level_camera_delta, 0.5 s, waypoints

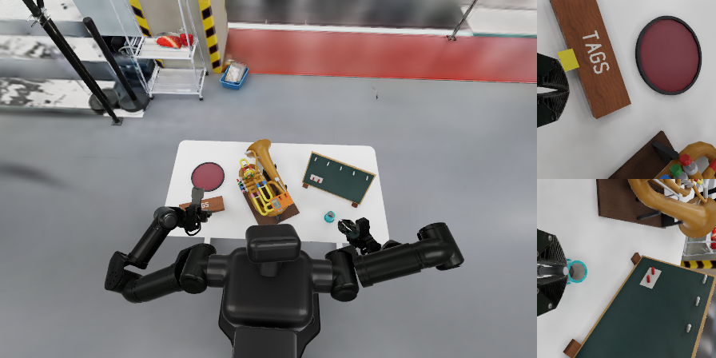R 341 1277 442, -30 62 73, 93 0 37, 10. L -308 1289 501, 6 88 46, 99 0 -13, 0. Camera 1415, -1 88 47, 100 1 0

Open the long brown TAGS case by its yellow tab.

R491503526521500508490 L483539490522490500500
